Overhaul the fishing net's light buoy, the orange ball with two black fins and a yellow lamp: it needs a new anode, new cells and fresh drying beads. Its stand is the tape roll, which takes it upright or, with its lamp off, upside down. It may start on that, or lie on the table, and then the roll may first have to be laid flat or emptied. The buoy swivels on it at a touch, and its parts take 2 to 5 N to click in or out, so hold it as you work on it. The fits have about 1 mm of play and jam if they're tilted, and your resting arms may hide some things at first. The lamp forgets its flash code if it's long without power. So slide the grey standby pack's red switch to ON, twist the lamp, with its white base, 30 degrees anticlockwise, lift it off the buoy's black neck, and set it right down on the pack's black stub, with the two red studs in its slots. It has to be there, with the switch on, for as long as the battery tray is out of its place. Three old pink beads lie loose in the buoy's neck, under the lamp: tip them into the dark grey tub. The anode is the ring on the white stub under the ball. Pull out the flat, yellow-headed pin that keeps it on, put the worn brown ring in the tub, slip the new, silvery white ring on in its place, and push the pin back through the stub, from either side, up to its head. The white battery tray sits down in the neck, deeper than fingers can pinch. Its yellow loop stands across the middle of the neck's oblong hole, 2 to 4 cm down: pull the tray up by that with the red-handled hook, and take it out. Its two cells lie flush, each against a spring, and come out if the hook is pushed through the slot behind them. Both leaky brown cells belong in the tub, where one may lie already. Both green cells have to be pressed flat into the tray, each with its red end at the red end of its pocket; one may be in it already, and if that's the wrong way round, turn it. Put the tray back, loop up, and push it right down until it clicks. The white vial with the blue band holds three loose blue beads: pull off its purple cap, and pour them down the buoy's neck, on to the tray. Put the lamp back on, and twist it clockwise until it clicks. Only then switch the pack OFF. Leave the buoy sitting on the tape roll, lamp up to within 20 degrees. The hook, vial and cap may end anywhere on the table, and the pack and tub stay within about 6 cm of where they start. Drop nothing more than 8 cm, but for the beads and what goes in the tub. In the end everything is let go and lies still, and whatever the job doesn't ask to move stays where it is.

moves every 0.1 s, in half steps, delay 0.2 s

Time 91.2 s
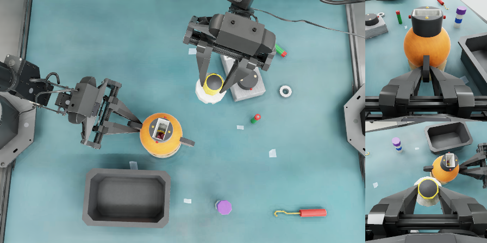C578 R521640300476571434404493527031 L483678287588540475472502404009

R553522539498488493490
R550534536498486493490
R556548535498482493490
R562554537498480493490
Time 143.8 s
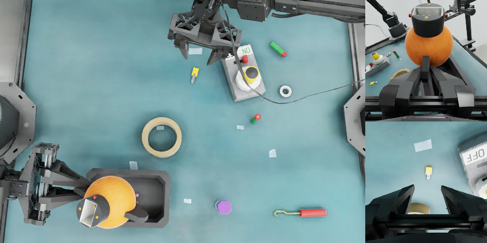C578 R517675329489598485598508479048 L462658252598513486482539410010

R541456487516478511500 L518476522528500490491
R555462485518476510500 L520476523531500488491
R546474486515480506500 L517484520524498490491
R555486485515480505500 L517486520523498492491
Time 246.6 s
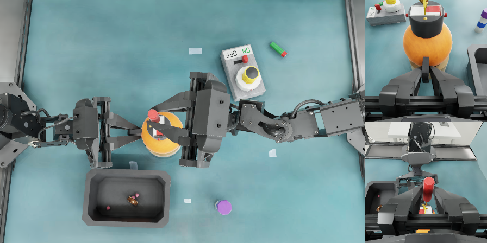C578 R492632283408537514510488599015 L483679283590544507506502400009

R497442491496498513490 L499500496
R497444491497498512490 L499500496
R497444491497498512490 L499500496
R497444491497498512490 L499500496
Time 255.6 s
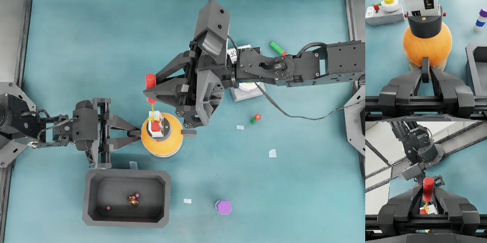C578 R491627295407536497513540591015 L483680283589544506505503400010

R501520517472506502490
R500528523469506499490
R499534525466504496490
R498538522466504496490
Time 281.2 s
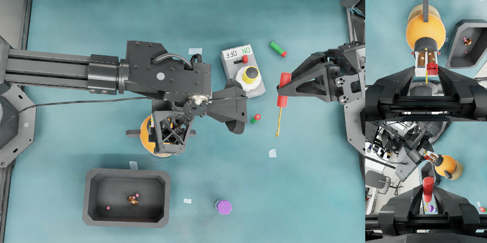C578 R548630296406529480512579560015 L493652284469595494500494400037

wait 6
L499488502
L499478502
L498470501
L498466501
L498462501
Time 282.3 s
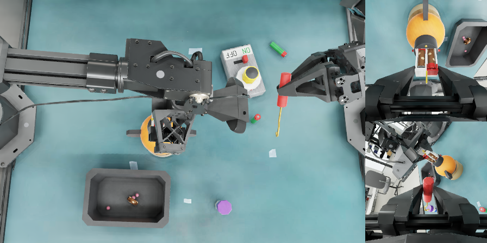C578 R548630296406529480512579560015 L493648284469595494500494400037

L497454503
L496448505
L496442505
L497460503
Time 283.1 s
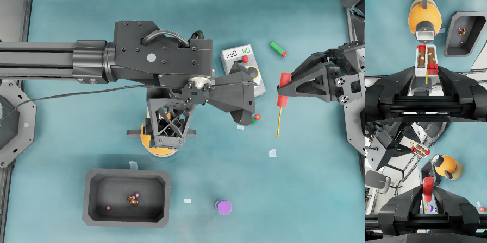C578 R548630296406529480512579560015 L493636285469595494500494400037

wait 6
R475508486498508491490 L489498503504510501490
R449516475494516484490 L477492501506522502490
R439516461492516483490 L469490499508528502490
R448504491498524491490 L459492496511536505490
R462500524504532495490 L452492492513542506490
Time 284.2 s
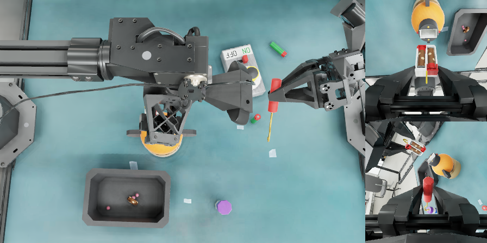C578 R542634292408537485523579557015 L490634287470595499492497400037

R462498503499524496490 L453492490513542506490
R456502464493512494490 L459496492511538505490
R456502439491502495490 L464500494508532507490
R470498462498502501490 L465504492510536507490
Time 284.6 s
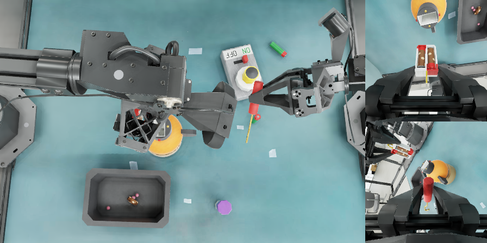C578 R535637292410543498536578551015 L483631286470595513469503405037

R484490489505502506490 L464508489515540506490
R467494492509514505490 L466514482515544506490
R444504477508528500490 L469518478515544506490
R452500471506522502490 L478518483510532507490
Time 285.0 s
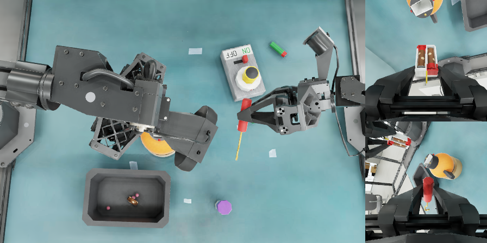C578 R531638287410544502540579547015 L478631286473593525450508414037

R452500471507528506490 L480522482510532507490
R442500477508538509490 L478526481513538506490
R440502470511540514490 L477532472515546506490
R441500466509540517490 L479536467517548507490
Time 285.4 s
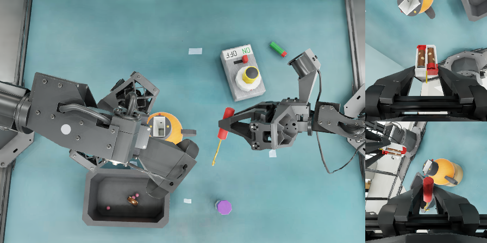C578 R522642283413544520549577542015 L475633283478591535434512426037

R445498473510540522490 L481542465517548507490
R449496475512538524490 L483542466517548507490
R453494476511536526490 L483544466517546507490
R455490476510534528490 L484544464517546507490
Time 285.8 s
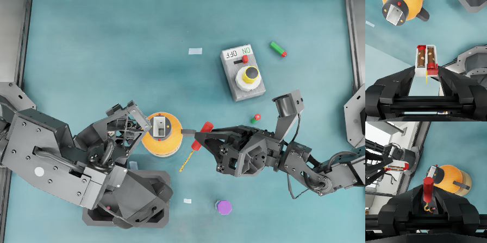C578 R512645278417535544551579534015 L472638278488587547416516448037

R459490477509528526490 L483546466517548507490
R461490476507522525490 L483544466517548507490
R466492475503512518490 L485544466519548508490
R466490473500506513490 L485544466519546508490
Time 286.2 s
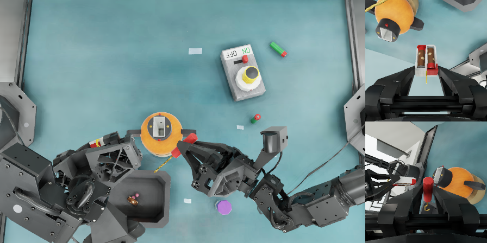C578 R505648274423522560547583530015 L470644272501583555405518473037

R478484481500502508490 L485544466519548508490
R489478488500500506490 L487544467519548506490
R495474494500498506490 L491546468519548506490
R497474497500498506490 L495544467521548506490
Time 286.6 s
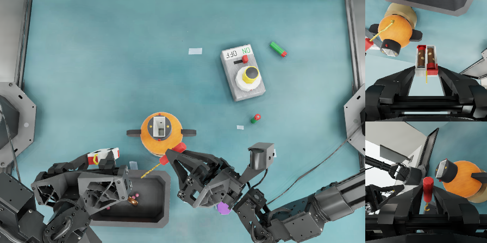C578 R501651271425520563546584528015 L468649266515579559402518501037

R499474498500498506490 L500544471521548508490
R497474495500498506490 L501546469522548509490
R497472497500498506490 L509546471521548508490
R499474496500498506490 L512544472521548506490
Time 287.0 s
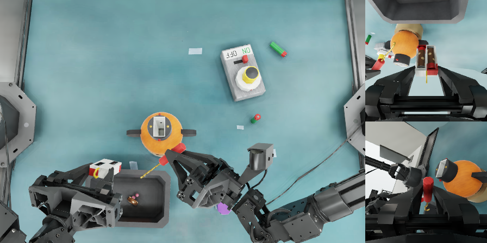C578 R501651271425520563546584528015 L469653260530575559405516528037

R499474498500498506490 L520542475523548507490
R497472495500498506490 L526538476523548507490
R497472495500498506490 L529536479521544506490
R497474497500498506490 L525534485519538506490
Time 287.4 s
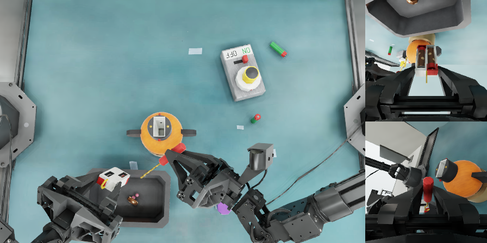C578 R501651271425520563546584528015 L473657255545571555416512554037

R497472495500498506490 L520532487519534506490
R499474496500498506490 L509526492515522505490
R499474498500498506490 L506526493513518506490
R497472495500498506490 L506526495515518506490
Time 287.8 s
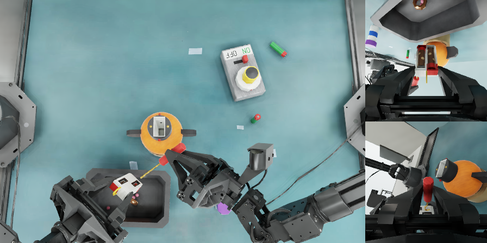C578 R501651271425520563546584528015 L478659252554568550427508568037

R497472495500498506490 L507528496515520506490
R499474498500498506490 L509528497515520506490
R499474496500498506490 L507528496513518506490
R499474496500498506490 L507528498513516504490
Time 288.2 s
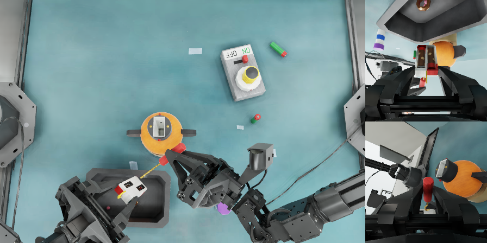C578 R501651271425520563546584528015 L480660250558567546434506575037

R497472497500498506490 L501526502513512506490
R497472495500498506490 L498524506511508505490
R497472495500498506490 L496524507511504505490
R497472495500498506490 L495524509509504505490
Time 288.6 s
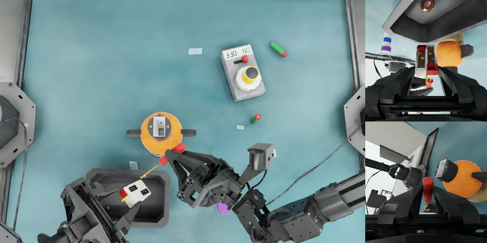C578 R501651271425520563546584528015 L482661249561566544438505579037

R499474496500498506490 L495524509509504505490
R497472495500498506490 L495522509509502505490
R499474496500498506490 L495520509509502505490
R497472497500498506490 L494520507509502505490
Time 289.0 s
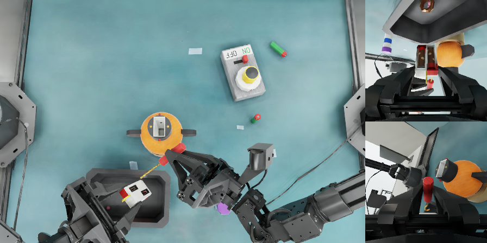C578 R501651271425520563546584528015 L482661249561566544439504579037

R497472495500498506490 L494520507509502505490
R499474496500498506490 L494520507509502505490
R497474497500498506490 L494520507509502505490
R499474498500498506490 L494520507509502505490
R499474496500498506490 L494518507507502504490
R497472495500498506490 L494516505507502504490
R497472495500498506490 L496514505507502504490
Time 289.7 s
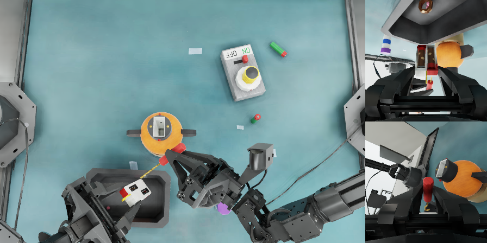C578 R501651271425520563546584528015 L482662250561566545439503579037

R497472497500498506490 L496514505507502504490
R499474498500498506490 L496514505505502504490
R499474498500498506490 L496514505506502502490
R497472495500498506490 L497514503506502502490
R497472495500498506490 L497514503505502504490
R497472495500498506490 L496514505505502504490
R499474498500498506490 L494514505505502504490
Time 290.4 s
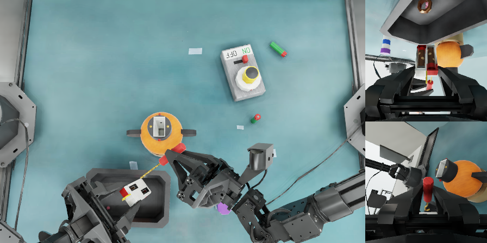C578 R501650271424520563545584528015 L482662250561566545439503579037

R499474496500498506490 L494514505505502504490
R497472497500498506490 L494514505505502504490
R497472497500498506490 L494514505505502504490
R494472492500496508490 L494514505505502504490
R491472489500492508490 L496512505506502502490
R489472486500492508490 L496512505506502502490
R489474486498492508490 L497510503
R488474484498490508490 L498510501
R490472485498490508490 L498510501
R493472489500494508490 L498510501
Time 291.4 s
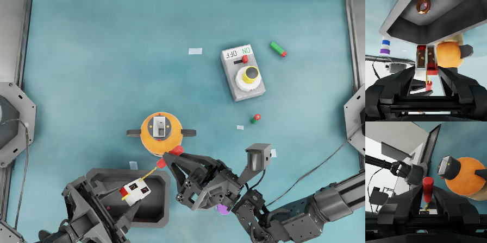C578 R500651269422520559544585529015 L482662250561566545439502579037

R496472493500496508490 L498510501
R497472497500498508490 L498510501
R497472497500498506490 L498508501
R499472496500498506490 L498508501
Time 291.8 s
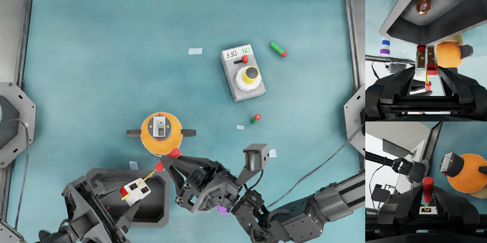C578 R499650268421519558542586530015 L482662250561566545439502579037

R499472496500498506490 L498510501
R499472498500498506490 L498510501
R499472496500498506490 L498510501
R499472498500498506490 L498508501
R499472496500498506490 L498510501
R499472498500498506490 L498508501
R499472496500498506490 L498510501
R499472498500498506490 L498506501
R499472498500498506490 L498506501
R499472496500498506490 L498506501
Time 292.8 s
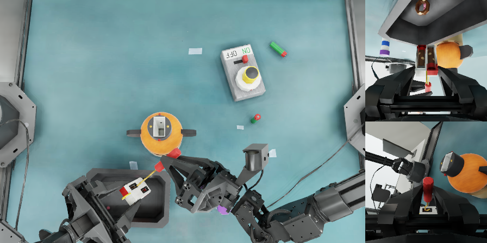C578 R499650268421519558542586530015 L481663250561565545439501580037

R499472498500498506490 L498504501
R497472495500498506490 L498504501
R499472496500498506490 L498504499
R499472496500498506490 L498506501
R499472498500498506490 L498506501
R499474498500498506490 L498504501
R499472498500498506490 L499504502
R497472495500498506490 L498504499
R499472496500498506490 L498504499
R499472496500498506490 L498504499
R495474496500498506490 L498506501
R492474500500496506490 L499504502
R489476503500496506490 L499504502
R488474505498496506490 L498504499
R491476503498498506490 L498504501
R492474506500498506490 L499504502
R494472505500498506490 L499504502
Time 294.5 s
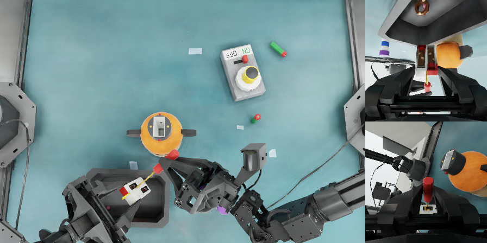C578 R498651268420520556542585530015 L481663250560565545439501580037

R495472503500500506490 L498504501
R496472505500500506490
R496472505500500506490 L498504501
R496470505500500506490
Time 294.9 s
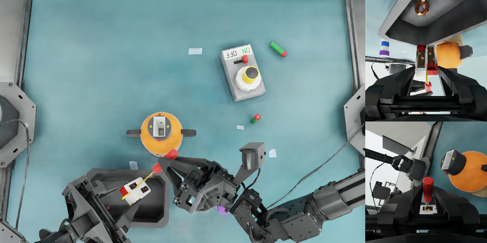C578 R498651268419520555542585530015 L481663251560565546439500580037

R496472505500500506490
R496470505500500506490
R496470505500500506490
R496472505500500506490
R496472505500500506490
R496470505500500506490
R497470503500500508490
R496470505500500506490
R496470505500500506490
R496470505500500506490
R496470505500500506490
R496470505500500506490
R496470505500500506490
R496470505500500506490
R496472505500500506490
R497472503500500506490
R498474501500500506490
R498476501498500506490
R498476501
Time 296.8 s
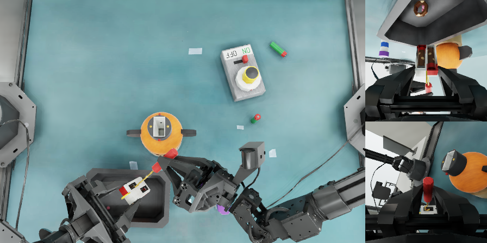C578 R497651268419520556542585531015 L481664250560565546439500580037

R499476502
R497480503
R496482505499500504490
R494488505
R494490507499498502490
R494494505
R494498505500498500490
R498496501
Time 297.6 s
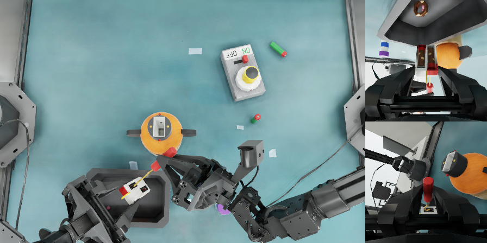C578 R497651269419520555542585531015 L481664250560565546439500580037

R499496502
R499494504
R499494502
R499494502
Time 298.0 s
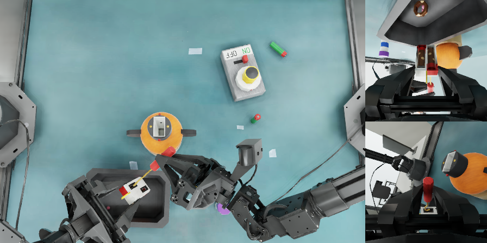C578 R496651269419520554542585531015 L481664250560565546439500580037

R499494502
R499492502
R500494500
R499496502
R500494500
R500494500
R499494502
R499494502
R500494500
R500496500
R501496502
R502496501
R500496500
R501496502
R501496502
R501496502
R502496501
hold
R502496501
hold
R499498502
R498500499500498500490
R494500500498496499490
R490504497
R490506497
R490504493
R488508490
